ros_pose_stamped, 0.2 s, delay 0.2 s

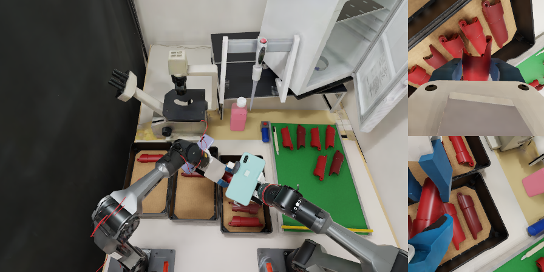R 242 -97 147, 54 32 -78, 81 -45 38, 48. L 273 -53 135, 16 -48 -86, 80 -45 40, 34. Camera -117 25 1007, 56 2 -83, 1 -100 -2
right_pose: {position: {x: 0.2417, y: -0.0967, z: 0.1469}, orientation: {x: 0.784, y: 0.523, z: 0.333, w: 0.019}}
right_gripper: {position: 0.0476}
left_pose: {position: {x: 0.2732, y: -0.0528, z: 0.1348}, orientation: {x: 0.850, y: 0.457, z: -0.045, w: 0.259}}
left_gripper: {position: 0.0336}

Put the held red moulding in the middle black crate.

right_pose: {position: {x: 0.2246, y: -0.1265, z: 0.1639}, orientation: {x: 0.797, y: 0.502, z: 0.334, w: 0.019}}
right_gripper: {position: 0.0490}
left_pose: {position: {x: 0.2749, y: -0.0391, z: 0.1348}, orientation: {x: 0.842, y: 0.475, z: -0.044, w: 0.251}}
left_gripper: {position: 0.0267}
